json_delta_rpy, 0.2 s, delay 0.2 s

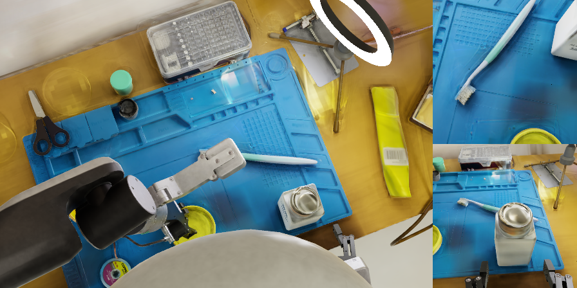R 165 -185 62, 90 -6 -44, -7 -100 0, 69. L 289 -16 17, 5 -31 -95, -98 -18 1, 3. Camera 110 -8 1107, 23 -9 -97, -36 -93 0

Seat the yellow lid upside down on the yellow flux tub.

{"right": {"position": {"x": -4.6, "y": 4.1, "z": 3.6}, "rotation": {"roll": 3.0, "pitch": 0.3, "yaw": 1.0}, "grip": 1.00}, "left": {"position": {"x": -0.4, "y": 0.5, "z": 8.1}, "grip": 0.00}}
